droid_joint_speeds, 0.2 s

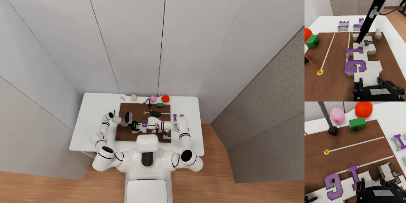R joints 73 111 -147 -75 43 83 103, 364 -60 81, 32 -13 -94, -30 -95 2, 47. L joints -33 -104 97 43 -83 -72 99, 346 106 57, 3 -66 -75, -100 -4 -1, 44. Camera -140 -18 1452, 48 0 -88, 3 -100 1

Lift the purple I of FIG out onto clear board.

[0.08, -0.12, 0.00, 0.19, 0.19, -0.48, -0.87, 0.23, 0.00, 0.00, 0.00, -0.02, 0.00, 0.00, 0.01, 0.29]
